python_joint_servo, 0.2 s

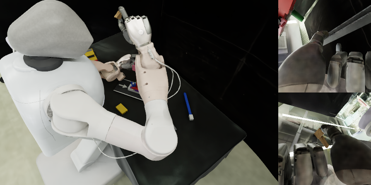R joints 78 -54 19 116 -90 -47 22, 348 13 545, 13 99 4, -19 7 -98, 23, tips -44 -81 198, -42 -112 197, -22 -78 97, -3 -80 91, 16 -85 80. L joints 21 -28 45 83 -70 -38 18, 508 80 141, 57 -82 0, 82 57 -3, 40, tips -46 73 197, -45 122 198, -25 78 97, -3 80 93, 15 86 83. Camera -18 -594 950, 36 49 -79, 80 -61 -1
right.servo_j([1.356, -0.945, 0.336, 2.026, -1.579, -0.825, 0.381])
right.gripper.move(0.023)
right.move_thumb(-0.044, -0.081, 0.198)
right.move_index(-0.042, -0.112, 0.197)
right.move_middle(-0.022, -0.078, 0.097)
right.move_ring(-0.003, -0.080, 0.091)
right.move_little(0.016, -0.085, 0.080)
left.servo_j([0.375, -0.488, 0.790, 1.457, -1.218, -0.659, 0.316])
left.gripper.move(0.040)
left.move_thumb(-0.046, 0.073, 0.197)
left.move_index(-0.045, 0.122, 0.198)
left.move_middle(-0.025, 0.078, 0.097)
left.move_ring(-0.003, 0.080, 0.093)
left.move_little(0.015, 0.086, 0.083)

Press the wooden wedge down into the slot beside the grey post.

right.gripper.move(0.007)
left.servo_j([0.395, -0.526, 0.794, 1.477, -1.160, -0.613, 0.315])
left.gripper.move(0.042)
left.move_index(-0.044, 0.121, 0.197)
